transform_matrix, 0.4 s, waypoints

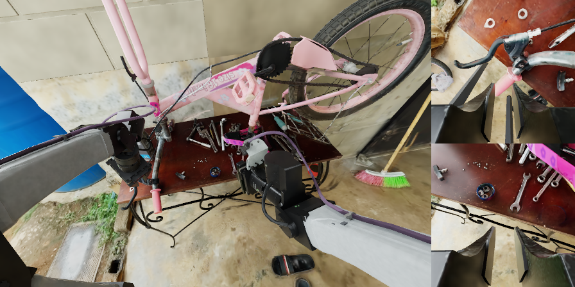R 355 -18 105, 74 54 -39, 58 -81 -2, 26. L 303 315 107, 21 43 -88, 85 -52 -5, 24. Camera 54 -2 558, 68 14 -72, 13 -99 -7
right matrix: 0.331 0.582 0.743 0.355 0.216 -0.813 0.540 -0.018 0.919 -0.018 -0.395 0.105; gripper: 0.026
left matrix: 0.476 0.854 0.211 0.303 0.740 -0.518 0.429 0.315 0.475 -0.048 -0.878 0.107; gripper: 0.024

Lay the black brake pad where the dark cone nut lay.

right matrix: 0.019 0.912 0.410 0.371 0.080 -0.410 0.908 0.169 0.997 0.015 -0.081 0.090
left matrix: 0.650 0.760 -0.008 0.321 0.760 -0.650 0.004 0.402 -0.002 -0.009 -1.000 0.103; gripper: 0.025
